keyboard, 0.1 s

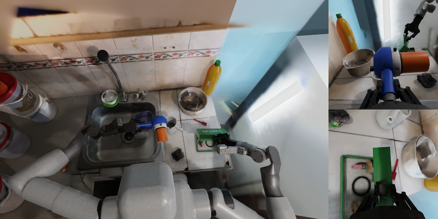R 278 942 283, -57 66 49, 1 -59 80, 21. L -130 869 340, 97 13 21, 20 10 -97, 24. Camera 1238, -2 89 45, 100 2 0

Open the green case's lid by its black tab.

R> d1 r1 w6 k2 e1 l1 x1 L> a2 f1 s2 k3 q1 x24
